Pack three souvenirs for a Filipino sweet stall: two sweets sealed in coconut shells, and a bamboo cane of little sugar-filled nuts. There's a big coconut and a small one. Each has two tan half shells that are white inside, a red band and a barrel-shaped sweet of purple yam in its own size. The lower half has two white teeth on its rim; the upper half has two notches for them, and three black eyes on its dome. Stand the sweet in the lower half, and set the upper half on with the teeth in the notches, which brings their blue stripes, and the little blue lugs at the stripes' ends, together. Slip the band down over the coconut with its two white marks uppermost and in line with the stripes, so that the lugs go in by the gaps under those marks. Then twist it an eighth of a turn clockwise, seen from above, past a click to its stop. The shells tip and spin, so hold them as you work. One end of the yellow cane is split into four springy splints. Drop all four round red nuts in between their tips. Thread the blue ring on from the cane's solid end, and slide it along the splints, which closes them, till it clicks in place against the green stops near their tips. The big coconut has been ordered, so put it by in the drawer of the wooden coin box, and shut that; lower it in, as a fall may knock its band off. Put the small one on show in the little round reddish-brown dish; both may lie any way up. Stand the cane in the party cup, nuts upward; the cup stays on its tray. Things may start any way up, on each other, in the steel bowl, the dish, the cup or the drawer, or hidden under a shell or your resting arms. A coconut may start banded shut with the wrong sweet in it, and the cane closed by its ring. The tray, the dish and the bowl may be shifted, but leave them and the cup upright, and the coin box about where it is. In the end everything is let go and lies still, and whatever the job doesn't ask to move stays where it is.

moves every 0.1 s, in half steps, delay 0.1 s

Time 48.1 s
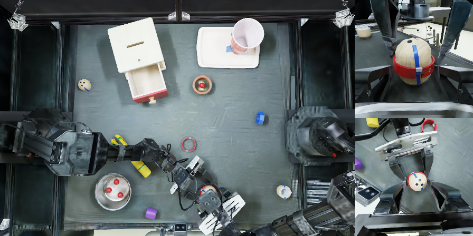C586 R525703206472588537579499561062 L526706204577513437563500577057

R499468501 L499500496
R499454499 L497500494
R499444496499490501500 L499500496
R497444497497482503500 L499496496500498500490
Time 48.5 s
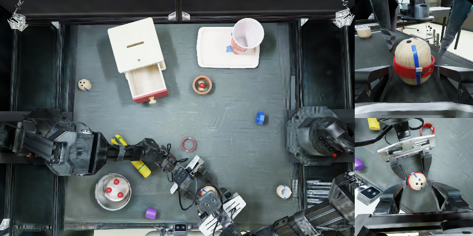C586 R525699207472588538578498562062 L526706204577513437563500577057

R497450497498472504500 L500490497
R499454499498464504500 L499488496
R501460501501460504500 L497482494501504499490
R503464503501460504500 L496478496500508497490
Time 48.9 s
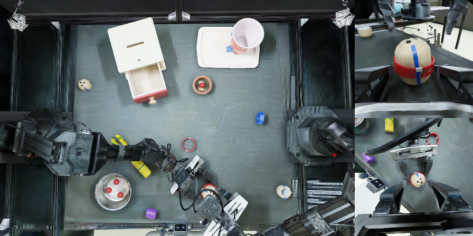C586 R524692206464588531564499577062 L526706204577514438563500578057

R501464504501460504500 L497466497500504497490
R501464504501458504500 L499460496
R500464506501460504500 L498454491
R501466504501460504500 L496452490
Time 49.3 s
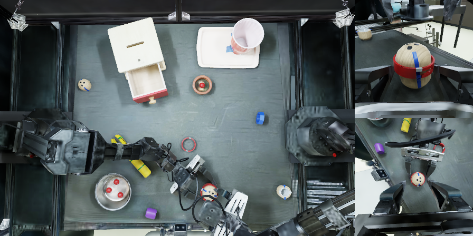C586 R524687206456587521542499591062 L526703205576515437564500577057

R503474506500476503500 L498454489
R503488506499490501500 L496462487
R504496504 L496464487
R504496504 L495468488
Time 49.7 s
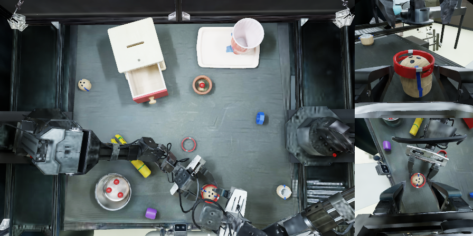C586 R524684206453587517532499595062 L526699205576515437564499577057

R504496504 L495468488
R504496504 L495466488
R501498504 L495472488
L495478488
